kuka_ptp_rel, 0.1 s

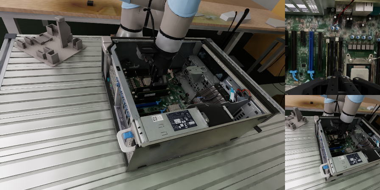R joints 67 -93 136 -133 -91 -114, 389 -23 65, 0 1 -100, -100 1 0, 2. Camera 747 -278 470, -58 36 -73, 32 93 20

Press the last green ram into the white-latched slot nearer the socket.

PTP_REL {A1 0.01, A2 0.14, A3 0.06, A4 -0.20, A5 0.00, A6 0.01}
GRIP(0.4)
